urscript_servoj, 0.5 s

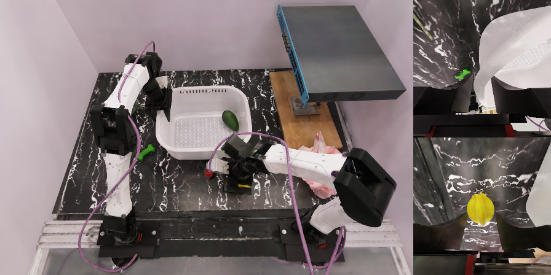R joints 52 89 51 -37 -13 -37, 164 -75 40, -2 33 -94, 100 1 -2, 72. L joints -10 133 127 -83 8 -6, 412 213 107, 0 -14 -99, -6 -99 14, 45. Camera -116 24 852, 50 2 -86, 0 -100 -2
servoj([0.9022, 1.5528, 0.8982, -0.6535, -0.2232, -0.6456]) # right
rq_move(42) # right
servoj([-0.1697, 2.3127, 2.2199, -1.4466, 0.1373, -0.0984]) # left
rq_move(121) # left

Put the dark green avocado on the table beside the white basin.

servoj([1.3770, 1.4498, 1.1803, -1.2900, -0.0131, -0.8646]) # right
rq_move(40) # right
rq_move(120) # left
